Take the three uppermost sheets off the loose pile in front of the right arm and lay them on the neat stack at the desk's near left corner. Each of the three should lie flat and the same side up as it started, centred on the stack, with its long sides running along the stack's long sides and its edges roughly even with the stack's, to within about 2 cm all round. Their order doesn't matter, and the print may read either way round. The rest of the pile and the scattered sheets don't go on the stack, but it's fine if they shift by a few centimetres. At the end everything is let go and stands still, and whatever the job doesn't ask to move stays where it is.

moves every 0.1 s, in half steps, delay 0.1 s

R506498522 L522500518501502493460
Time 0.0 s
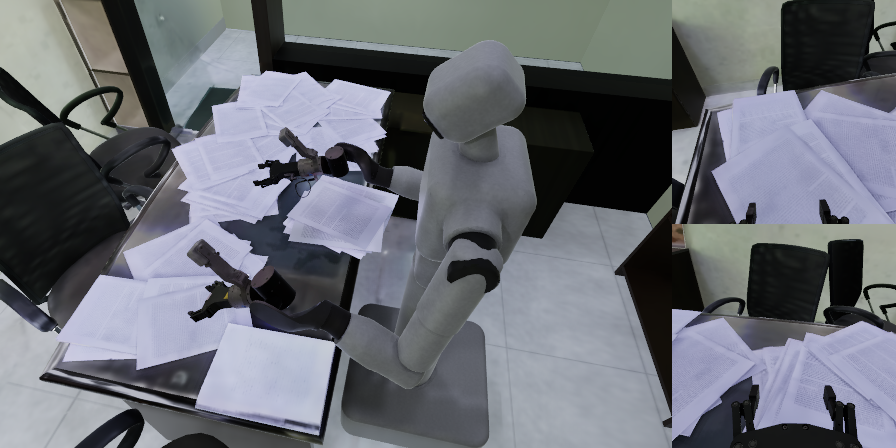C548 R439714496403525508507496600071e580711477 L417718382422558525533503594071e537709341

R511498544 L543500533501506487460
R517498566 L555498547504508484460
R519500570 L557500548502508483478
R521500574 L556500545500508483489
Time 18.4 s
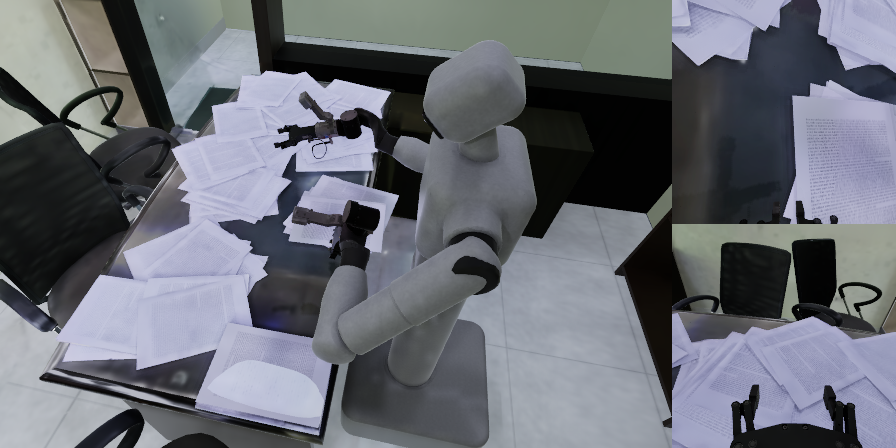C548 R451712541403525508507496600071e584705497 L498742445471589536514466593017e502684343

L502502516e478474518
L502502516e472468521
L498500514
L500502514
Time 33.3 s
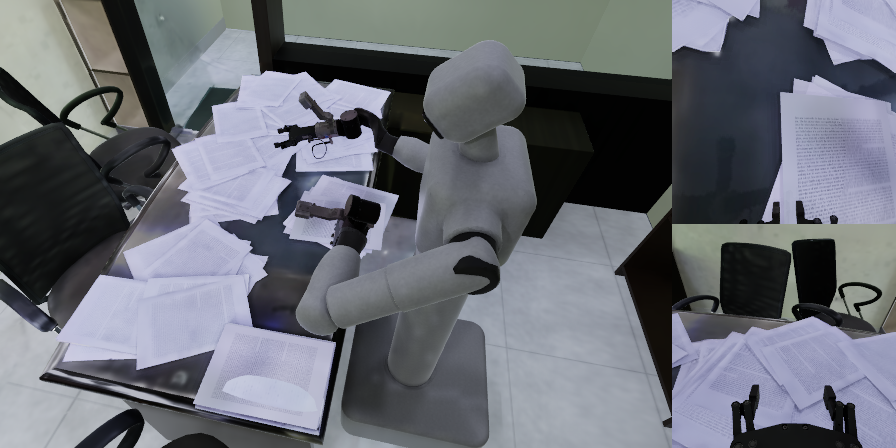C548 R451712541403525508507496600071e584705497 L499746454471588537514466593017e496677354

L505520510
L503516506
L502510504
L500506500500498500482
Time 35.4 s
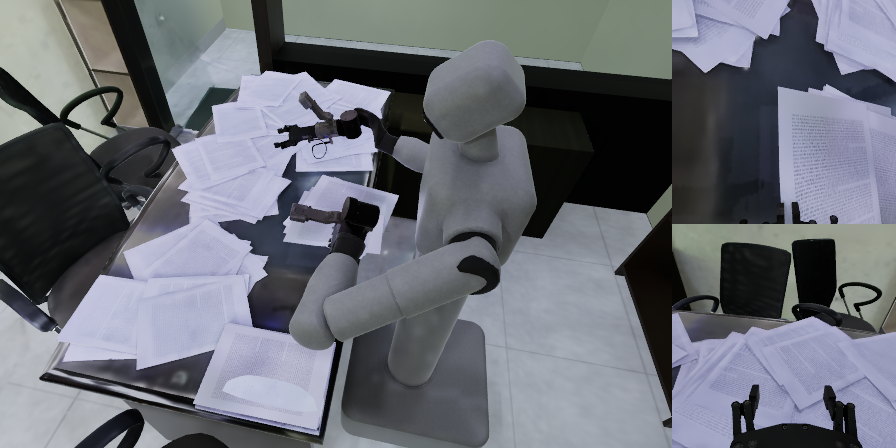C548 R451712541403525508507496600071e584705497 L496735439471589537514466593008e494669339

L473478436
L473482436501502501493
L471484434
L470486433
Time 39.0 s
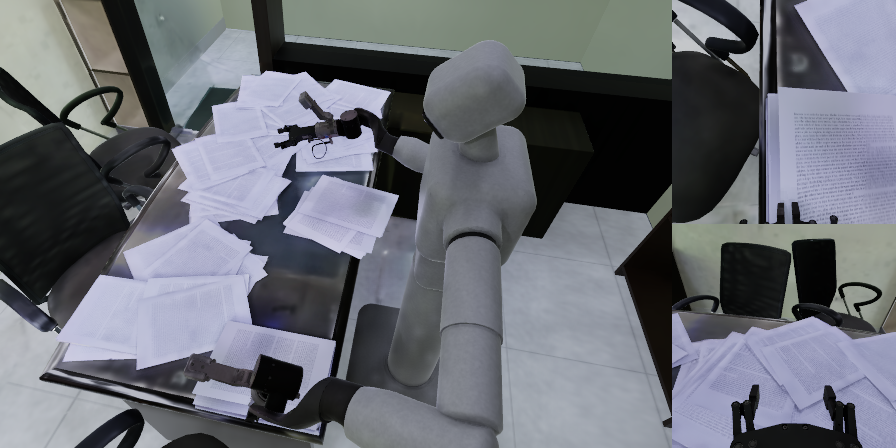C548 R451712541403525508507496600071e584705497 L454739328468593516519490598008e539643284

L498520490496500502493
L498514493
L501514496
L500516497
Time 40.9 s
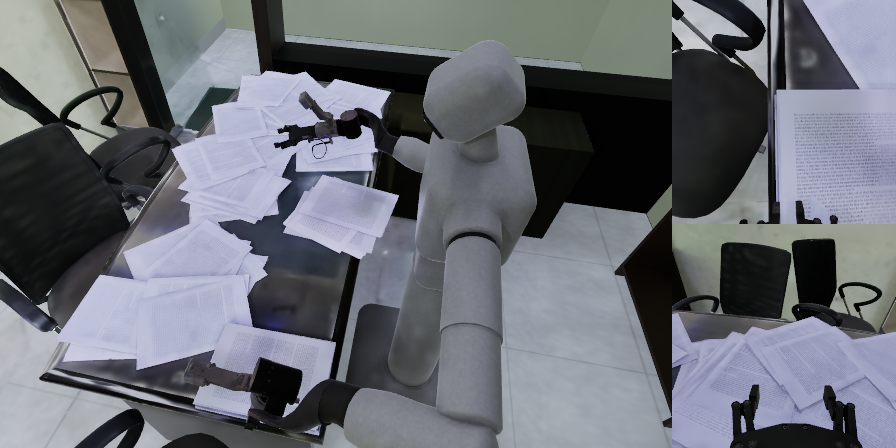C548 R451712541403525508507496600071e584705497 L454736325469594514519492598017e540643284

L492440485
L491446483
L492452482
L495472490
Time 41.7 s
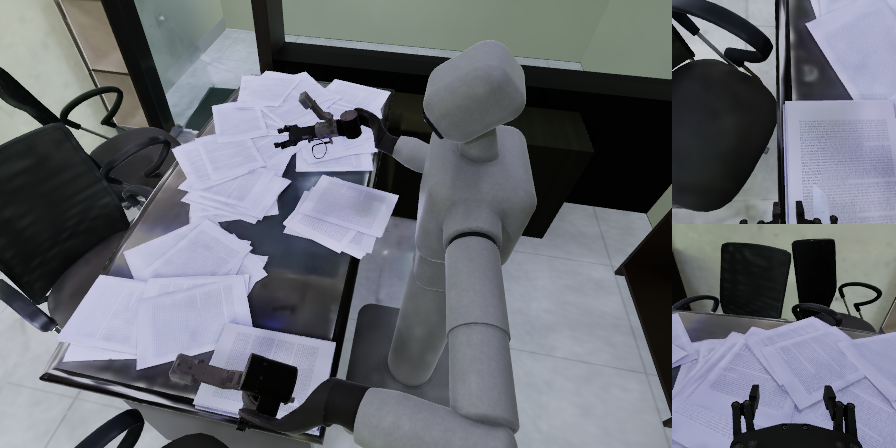C548 R451712541403525508507496600071e584705497 L453725321468594514519492598017e544641283

hold
hold
hold
hold
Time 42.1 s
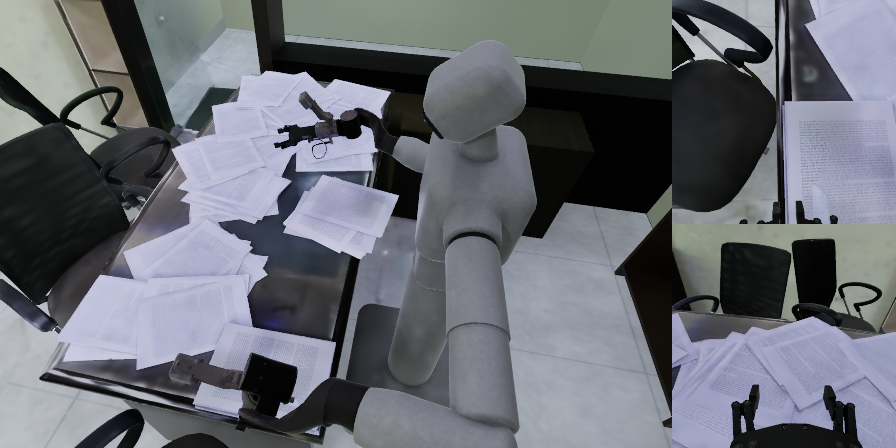C548 R451712541403525508507496600071e584705497 L453725321468594514519492598017e544641283

hold
hold
hold
hold
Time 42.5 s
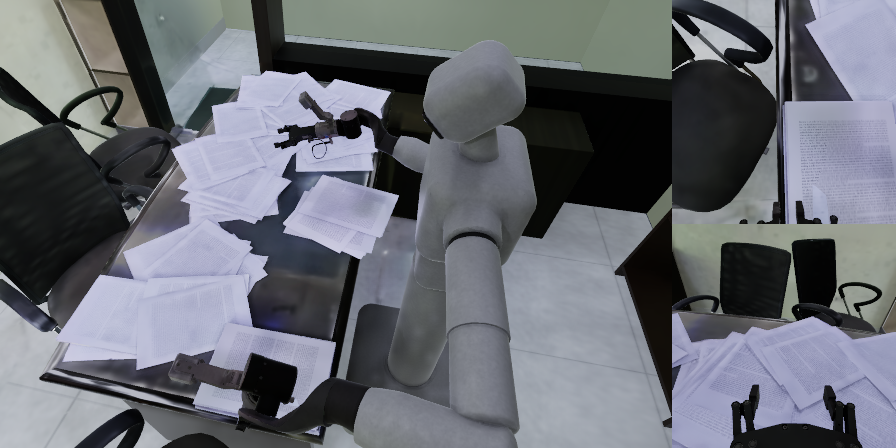C548 R451712541403525508507496600071e584705497 L453725321468594514519492598017e544641283

hold
hold
hold
hold
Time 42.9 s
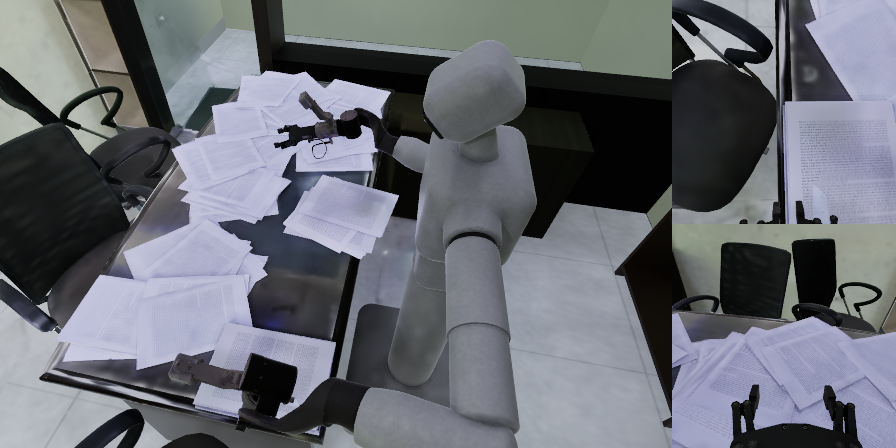C548 R451712541403525508507496600071e584705497 L453725321468594514519492598017e544641283

done
